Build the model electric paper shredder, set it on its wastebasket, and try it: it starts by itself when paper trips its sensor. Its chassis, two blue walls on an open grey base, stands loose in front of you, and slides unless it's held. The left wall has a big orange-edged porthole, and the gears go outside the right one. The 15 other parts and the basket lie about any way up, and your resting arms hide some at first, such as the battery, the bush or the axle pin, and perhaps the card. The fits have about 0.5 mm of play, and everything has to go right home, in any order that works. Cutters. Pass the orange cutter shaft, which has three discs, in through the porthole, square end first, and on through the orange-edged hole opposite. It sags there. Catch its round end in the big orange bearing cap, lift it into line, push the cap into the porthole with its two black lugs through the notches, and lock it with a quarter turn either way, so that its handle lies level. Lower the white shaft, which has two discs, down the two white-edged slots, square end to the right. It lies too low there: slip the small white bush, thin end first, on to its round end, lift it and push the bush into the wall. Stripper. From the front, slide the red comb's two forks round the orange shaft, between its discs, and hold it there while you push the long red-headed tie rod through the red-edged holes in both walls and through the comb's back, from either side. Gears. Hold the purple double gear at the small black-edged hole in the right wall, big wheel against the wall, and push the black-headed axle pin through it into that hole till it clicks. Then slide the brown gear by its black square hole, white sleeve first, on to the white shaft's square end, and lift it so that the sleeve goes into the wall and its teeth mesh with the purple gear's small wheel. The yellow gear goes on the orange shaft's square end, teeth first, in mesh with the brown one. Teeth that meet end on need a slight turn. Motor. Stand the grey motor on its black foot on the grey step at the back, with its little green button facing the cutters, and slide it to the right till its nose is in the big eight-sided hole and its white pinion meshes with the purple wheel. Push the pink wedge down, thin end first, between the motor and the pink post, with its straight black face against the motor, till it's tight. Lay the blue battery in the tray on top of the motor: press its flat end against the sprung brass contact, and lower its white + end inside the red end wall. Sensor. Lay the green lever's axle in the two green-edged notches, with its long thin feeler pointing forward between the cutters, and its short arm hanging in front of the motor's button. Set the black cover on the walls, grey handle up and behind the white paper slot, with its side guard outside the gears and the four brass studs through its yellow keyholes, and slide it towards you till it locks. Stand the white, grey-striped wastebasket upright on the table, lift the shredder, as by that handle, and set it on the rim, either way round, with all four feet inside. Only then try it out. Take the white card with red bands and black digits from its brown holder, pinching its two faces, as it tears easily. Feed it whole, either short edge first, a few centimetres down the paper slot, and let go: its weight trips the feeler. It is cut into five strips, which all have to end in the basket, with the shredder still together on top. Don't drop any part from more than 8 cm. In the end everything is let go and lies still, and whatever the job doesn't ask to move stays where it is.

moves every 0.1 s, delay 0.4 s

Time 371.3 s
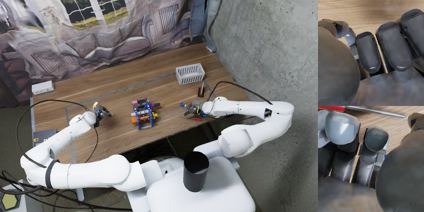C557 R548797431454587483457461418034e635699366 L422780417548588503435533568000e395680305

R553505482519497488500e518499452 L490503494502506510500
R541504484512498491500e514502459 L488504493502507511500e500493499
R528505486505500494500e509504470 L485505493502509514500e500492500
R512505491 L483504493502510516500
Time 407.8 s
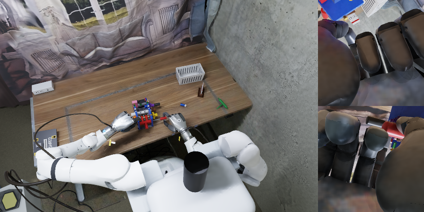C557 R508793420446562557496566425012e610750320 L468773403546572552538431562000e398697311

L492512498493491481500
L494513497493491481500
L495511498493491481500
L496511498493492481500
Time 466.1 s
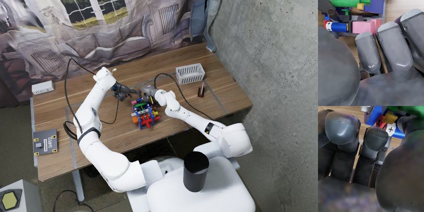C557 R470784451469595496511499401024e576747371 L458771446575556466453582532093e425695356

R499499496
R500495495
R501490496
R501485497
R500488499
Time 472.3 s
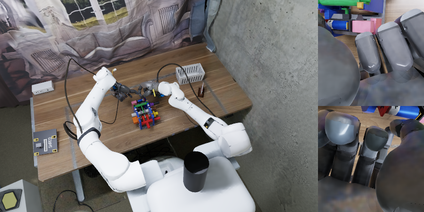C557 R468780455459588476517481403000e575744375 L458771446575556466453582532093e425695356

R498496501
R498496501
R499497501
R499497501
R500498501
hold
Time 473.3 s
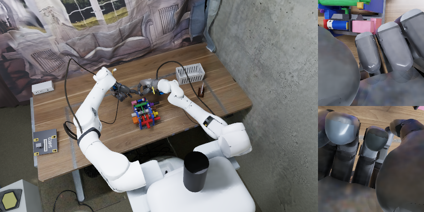C557 R467777456458588476517482403000e574743377 L458771446575556466453582532093e425695356

R505495485504492497500
R504496487504493498500
R503500488504493498500
R504501488504492497500
R504502489504492497500
R503501492503494498500
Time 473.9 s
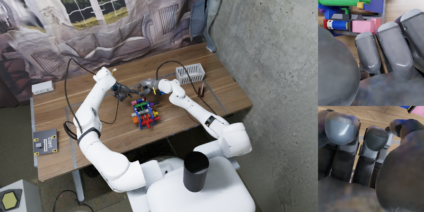C557 R468775453461589477523485404000e577743377 L458771446575556466453582532093e425695356

R501505495501497498500
R500508497
R500509498501499499500
R500508498
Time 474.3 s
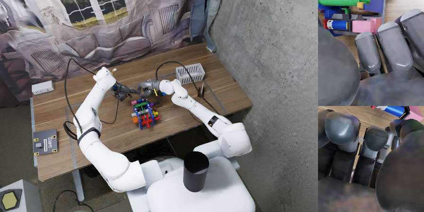C557 R469775449467592478532489406000e580743377 L458771446575556466453582532093e425695356

R501506498
R502505499
R501502500
R501502501
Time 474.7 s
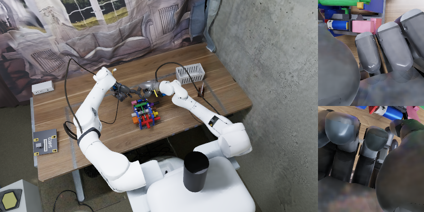C557 R469777448467592479533490406000e581743377 L458771446575556466453582532093e425695356

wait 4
R500502500
R500503500
R500504499
R500504499
R500504499
R500504500
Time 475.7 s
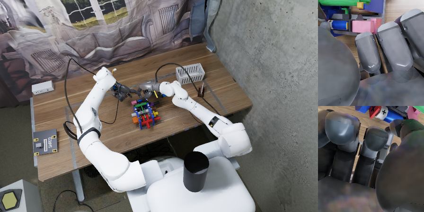C557 R470779448468592479533490406000e581743376 L458771446575556466453582532093e425695356

R500504500
R500503499
R499503499
R499503499
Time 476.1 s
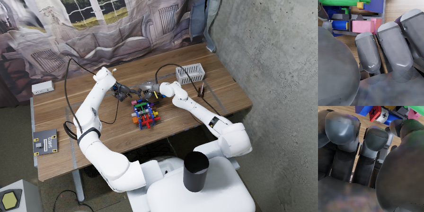C557 R470780448468592479533490406000e581743376 L458771446575556466453582532093e425695356

R499504499
R499503499
R499503499
R499503499
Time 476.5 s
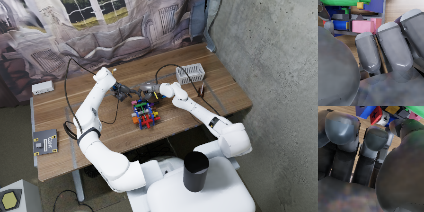C557 R470781448468592479533490406000e581744376 L458771446575556466453582532093e425695356

R499503499
R499502499
R499502498
R500500500
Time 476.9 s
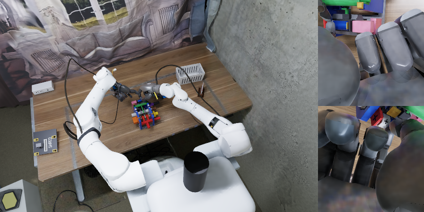C557 R470782448468592479533490406000e581744376 L458771446575556466453582532093e425695356

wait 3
R500494499
R500487499
R499481500
R499478502
R500486502
R500493502
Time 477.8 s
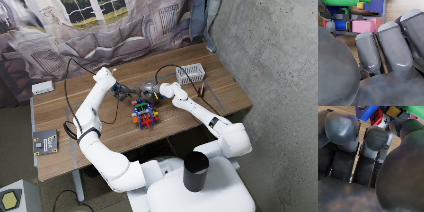C557 R470781447468592478533489406000e581743376 L458771446575556466453582532093e425695356

R501498502
R501498502
R500498502
R500498501
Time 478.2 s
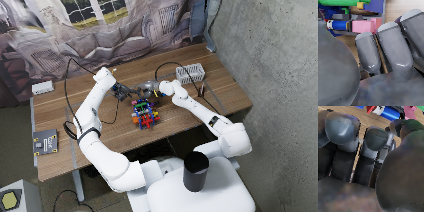C557 R469776448468592478533490406000e581743377 L458771446575556466453582532093e425695356

hold
hold
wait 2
R510494506501500498534 L488500494500501502460
R520488512502500496534 L476499487501503505460
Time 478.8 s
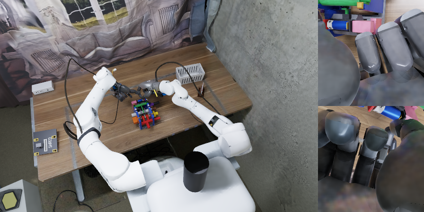C557 R469775448468592479533490406000e581742377 L458771446575556466453582532093e424695355

R527485519504500495521 L466497482502504508476
R528487520504500493500 L465496480502504508500
R530490519504500492500 L465495479502505509500
R517492512503500496500 L477497487501503505500
R517495512504500494500 L478496487501503506500
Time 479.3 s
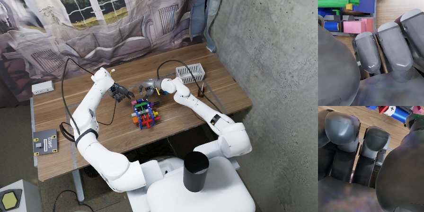C557 R476773452472594481532490406031e584740379 L451771442570561464449579535050e420694352

R523498514504500491500 L473496483502505509500
R530497519505500489500 L467494480502506511500
R519498513504500493500 L476496486501504507500
R519501512504500492500 L477496486501504507500
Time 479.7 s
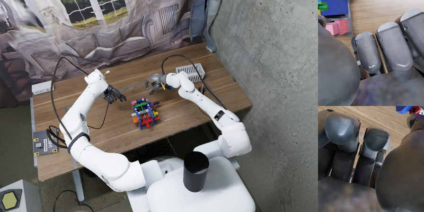C557 R486771457481597485531491405031e588736383 L441769436562568462444573540047e412691346

R525503514505500490500 L472496483502506510500
R529502517506500488500 L469495480503507511500
R529504518506500487500e510484510 L469495480503507511500
R529506517505500487500e510483510 L468496480503507512500
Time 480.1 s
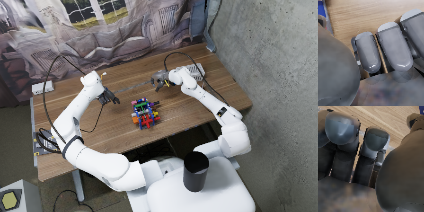C557 R495770464493599491529493405031e591732386 L431768431551576459439565545047e407688339

R527505516505500488500 L471497482502506511500
R527505516505500488500 L473497482502506511500
R528507516506500487500 L472498482502507512500
R527508515505500488500 L475499483502507511500
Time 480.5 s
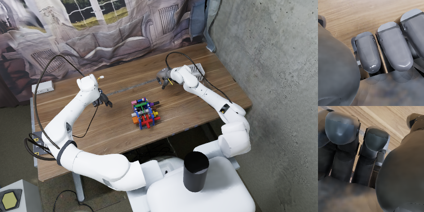C557 R509772472513599500527497404031e595728388 L417766423531586459434551555047e402685330

R526508514504500488500 L475500483502506511500
R528508517505500487500 L474501482503507511500
R528508517505500488500 L475501482503506510500
R528509516505500488500e504490505 L476503482502506510500
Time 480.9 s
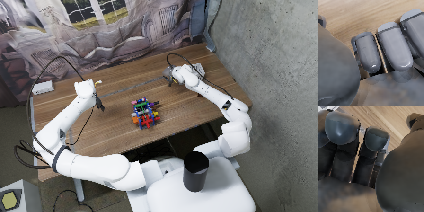C557 R521774479529595508526500403031e597724390 L407765417512591459432538563047e398683322

R529509517505500488500e504490505 L476503483502506511500
R530509518505500488500 L476504482502506511500
R518506511503500493500 L486504487501504506500
R519507511503500493500 L486505487501504506500
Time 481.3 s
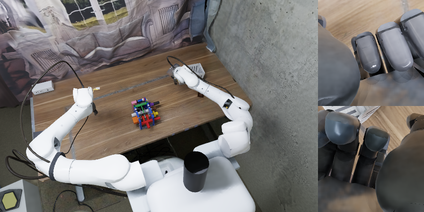C557 R531776485543589513525502403031e598722391 L398765412496593463433526570047e396682314

R524506515504500491500 L481504487502505509500
R532509518504500490500 L477507482501505510500
R520507512502500493500 L486507485500504506500
R521506511502500494500 L486508485501504506500
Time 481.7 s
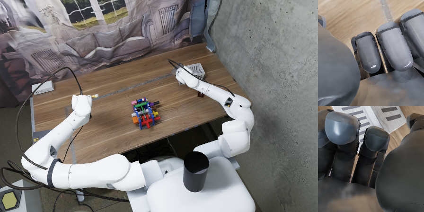C557 R540778491553582519525505403031e599720392 L390765408482592466437515576047e395682307

R524505515502500494500 L480507486502505509500
R532507518503500493500 L477511481501505509500
R522505512502500495500 L485510484500504505500
R509504504 L482511483501504507500
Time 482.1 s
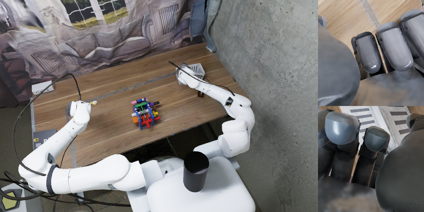C557 R550780497562575522526507404031e599719393 L383766404468590471441505581047e395683300

R499502500 L474510482502507512500
R498501500 L477514479501505509500
R498501500 L475513479501505509500
R498501500 L468505484504506512500
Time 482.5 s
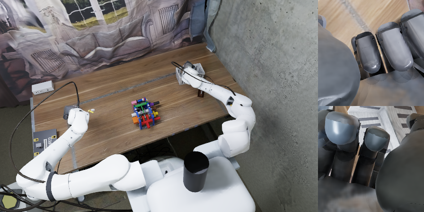C557 R559782501567570523525508404031e600718393 L375768400455586477447495585047e395684293

R498501500 L470505484503505512500
R498501499 L470508482503505511500
L470510483503506511500
L468514479502506511500
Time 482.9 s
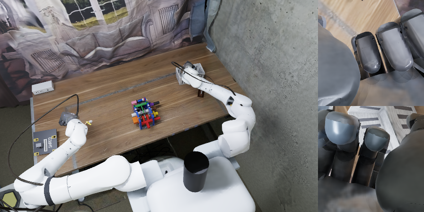C557 R559782501567570523525508404031e600718393 L365774392441579484457486589047e396682288

L468515479502506511500
L468517477501505511500
L469519476500505510500
L480516482499504507500
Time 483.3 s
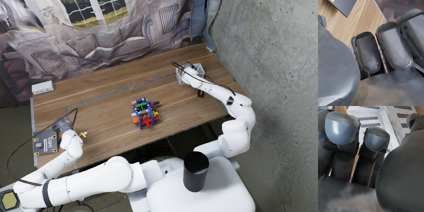C557 R559782501567570524526508404031e600718393 L354777387428569494468475592047e397682285

L479515482500503506500
L476515484501505508500e499514506
L471517479500505509500
L480518480499503506500
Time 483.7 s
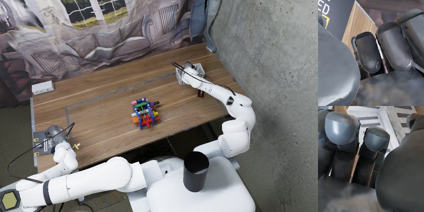C557 R558782501567570524526508404031e600718393 L343782379419559500478470593047e397685286

L484515483499502504500
L486511490500503504500
L485508490500502504500
L489508491500502503500
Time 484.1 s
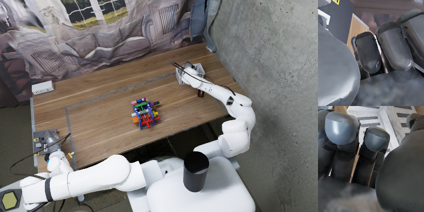C557 R558782501567570524526508404031e600718393 L333786374414551506486466593047e397689289

L492507493
L493505494499501502500
L494504496500501502500
L494503496
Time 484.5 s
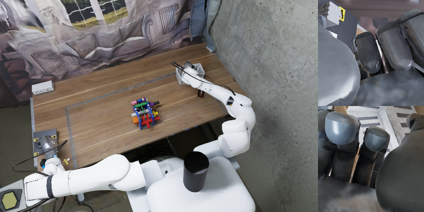C557 R558782501567570524526508404031e600718393 L328789370412547509491464593047e397692291

L494504496500502502500e500503509
L494503496e500503509
L498503499
hold
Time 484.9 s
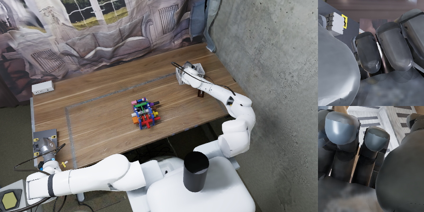C557 R558782501567570524526508404031e600718393 L325790369411545510492464593047e397694293

hold
hold
hold
L499506508
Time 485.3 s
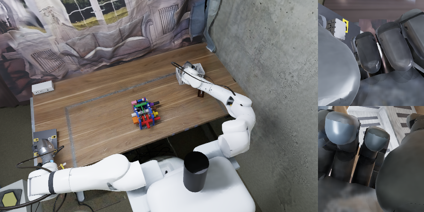C557 R558782501567570524526508404031e600718393 L323791367411544511494464593047e397696295

L499510515499499501500
L502509515
L500509512
L495509507499499501500
L496508508
L498507507
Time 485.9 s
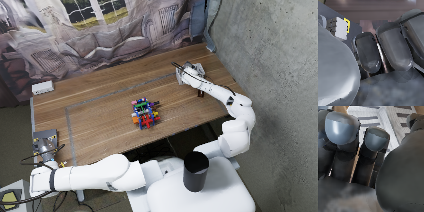C557 R558782501567570524526508404031e600718393 L323793371410543510494464593047e397698298

L496505504
L494504502
L493504501
L493504500
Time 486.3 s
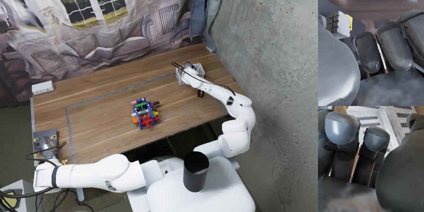C557 R558782501567570524526508404031e600718393 L321796374410542509493465593047e398701302

L496503500
L499502500
hold
hold
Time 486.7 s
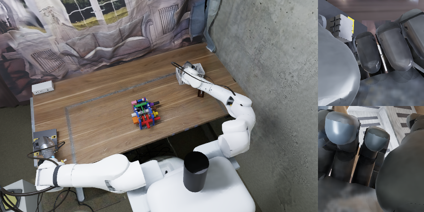C557 R558782501567570524526508404031e600718393 L318797374410542509493465593047e398703303

hold
hold
L500499500500499500460
L500499500500499500460
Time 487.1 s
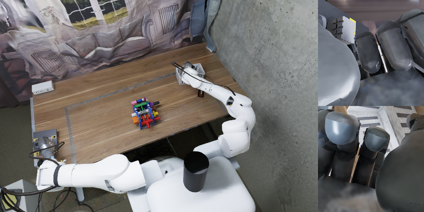C557 R558782501567570524526508404031e600718393 L318798374410542509493465594047e399704304

L500500500500500500483
L500500500500500500483
L500500500500500500483
hold
hold
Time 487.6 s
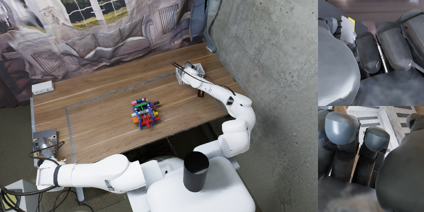C557 R558782501567570524526508404031e600718393 L318798375410542509493465593020e399704304

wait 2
R494507507
R489513512
R490511510
R502509507
R508509507
R510510505
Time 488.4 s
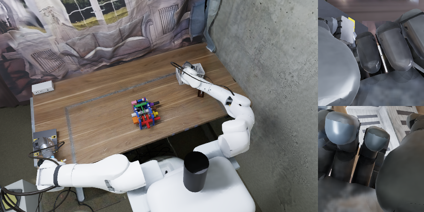C557 R555785503567571524526508404031e597719393 L318798374410542509493465593020e399704304

R508509503
R504506502
R504505501
R504505501
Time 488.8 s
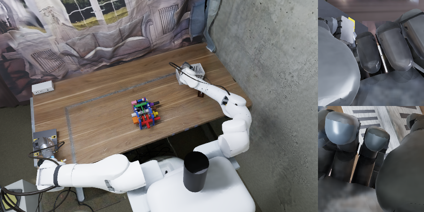C557 R557788506567571524526508404031e594720394 L318798374410542509493465593020e399704304

R506506502
R508506502
R506505502
R504503501
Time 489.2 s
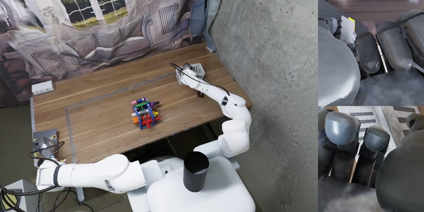C557 R558790506567571524526508404031e593720394 L318798374410542509493465593020e399704304

R502502500
hold
hold
hold
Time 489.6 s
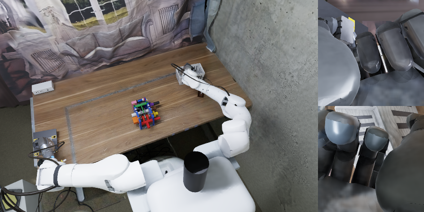C557 R560792507567570524526508404031e594721394 L318798374410542509493465593020e399704304

R500500500500500500468
R501500500500500500468
R501500500500500500492
hold
hold
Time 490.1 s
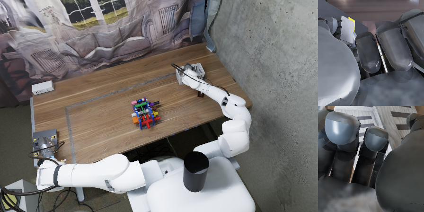C557 R560792507567570524526508404005e594721394 L318798374410542509493465593020e399704304

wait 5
R500488500 L500487500
R500476500 L500475500
R497472499500495500500 L496465506501500498490
R494475499501491501500 L493461513501501497490
R494480496501489501500 L493459519502502497490
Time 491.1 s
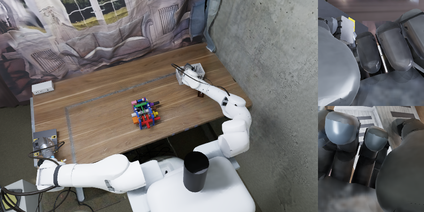C557 R560792506567570523526507404001e595720394 L319797375410543509493466594020e398701303

R495488497501493500500 L493471513
R494491495501492500500 L499473513502501496490
R492493492501489500500 L507474516500504493490
R493491490501488500500 L507465521502505492490
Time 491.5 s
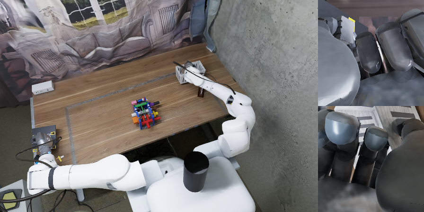C557 R560783505565571529535507407001e601717393 L319785379412546511495467594020e396692298

R494493493500492501500 L500470516503502496490
R493494492500492501500 L506473515503503495490
R492493491501489500500 L517478516501507492490
R492493488501487500500 L520473520502508490490
